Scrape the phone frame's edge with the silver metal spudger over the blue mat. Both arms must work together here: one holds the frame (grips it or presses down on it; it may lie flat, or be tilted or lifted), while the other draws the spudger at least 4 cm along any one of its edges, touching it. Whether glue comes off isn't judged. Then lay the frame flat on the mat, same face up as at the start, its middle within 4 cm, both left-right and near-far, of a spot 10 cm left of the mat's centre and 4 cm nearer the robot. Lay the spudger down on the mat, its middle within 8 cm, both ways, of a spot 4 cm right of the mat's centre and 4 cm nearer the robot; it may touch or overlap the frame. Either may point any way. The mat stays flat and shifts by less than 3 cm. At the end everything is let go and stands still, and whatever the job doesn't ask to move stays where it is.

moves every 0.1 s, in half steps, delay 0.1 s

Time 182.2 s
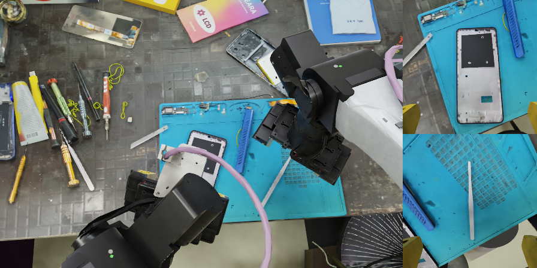C570 R536651293502600497583497445085 L491649281517579559596501471094

R496482504 L506486502
R496486506506500502500 L506486504
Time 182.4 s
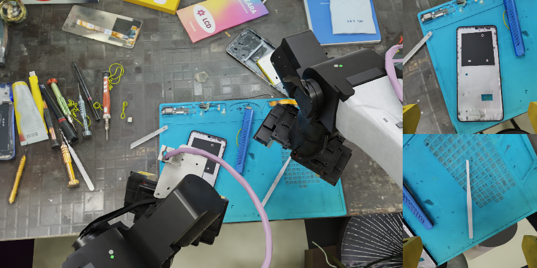C570 R536650293502600498583497445085 L492648281517579559596501471094

R498490504 L504490502
R498496502 L502494502
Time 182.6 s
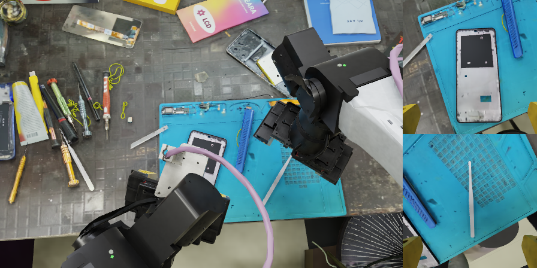C570 R536649293501600499584498445085 L492647281517579559596501471094

hold
hold
